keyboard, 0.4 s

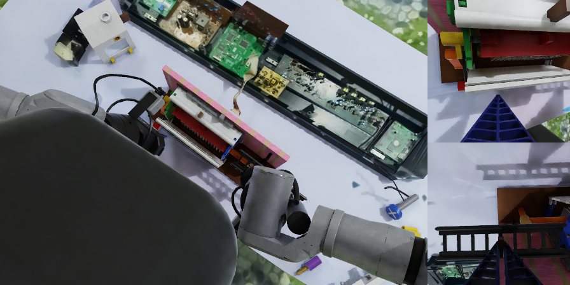R 125 851 59, 13 98 15, -79 1 61, 8. L -126 897 178, 46 87 19, 73 -25 -63, 0. Camera 989, 0 98 18, 100 0 0

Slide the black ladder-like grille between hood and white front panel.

R> a2 w1 x8 L> d2 w3
